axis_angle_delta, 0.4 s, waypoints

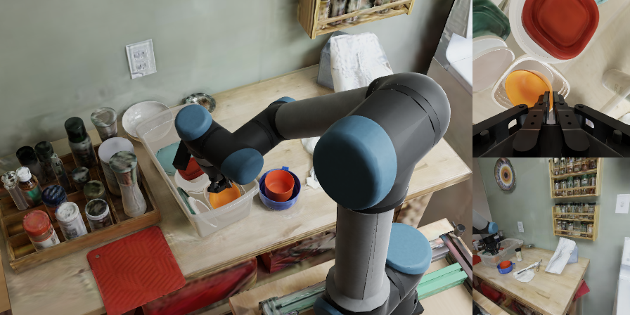R 374 229 89, 9 -28 -95, 76 -59 25, 5. Camera -400 508 1201, 58 -23 -78, -36 -93 0

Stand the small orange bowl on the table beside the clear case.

position: 1.5 0.5 9.5; rotation: 0.62 0.78 -0.12 26.6; gripper: 0.0
